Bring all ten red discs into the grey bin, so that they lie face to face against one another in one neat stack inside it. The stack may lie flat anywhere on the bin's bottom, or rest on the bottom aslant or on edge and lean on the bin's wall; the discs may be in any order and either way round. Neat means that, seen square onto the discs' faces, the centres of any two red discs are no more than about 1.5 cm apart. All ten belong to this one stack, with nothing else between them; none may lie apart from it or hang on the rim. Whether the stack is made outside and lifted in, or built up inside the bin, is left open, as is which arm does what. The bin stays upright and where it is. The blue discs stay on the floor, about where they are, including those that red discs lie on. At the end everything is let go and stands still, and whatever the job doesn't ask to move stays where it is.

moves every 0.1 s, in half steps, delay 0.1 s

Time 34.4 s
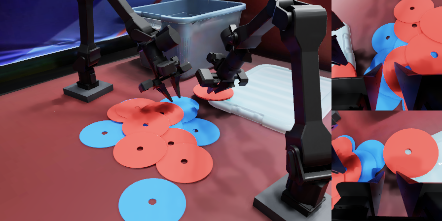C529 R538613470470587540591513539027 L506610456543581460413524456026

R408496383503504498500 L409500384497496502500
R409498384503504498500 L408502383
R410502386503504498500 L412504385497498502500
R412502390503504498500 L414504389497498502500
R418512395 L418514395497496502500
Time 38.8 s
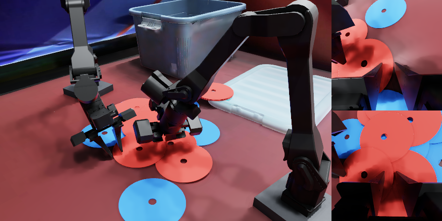C529 R496626418477585547594506535026 L465625404543580459415521452026

R487500494 L511500510
R484498493 L513498511
R488496491 L513494511
R490482495 L512484509
R491472494 L511470507
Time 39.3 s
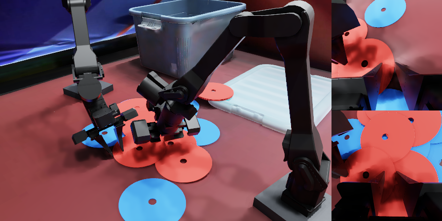C529 R495625418480585548594504533026 L465624405540581458413519454026

R491468496 L511466503
R489470497 L510470501
R491482496 L511482503
R491490496 L508492502
R491494496 L509496504
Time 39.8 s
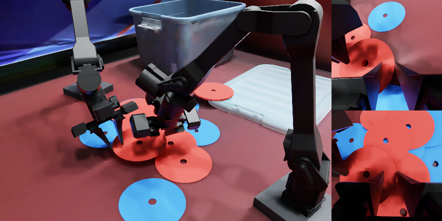C529 R495621418480586547594503533028 L466619405540582458413519454026

R489494497 L511496503
R489494497 L511496503
R491496496 L508494502
R491496496 L511496503
R491496496 L511496503
R499484505 L519484512
R508472516 L523474523
R521456539 L540458543500494496500
R533446555501498506500 L554448558500494496500
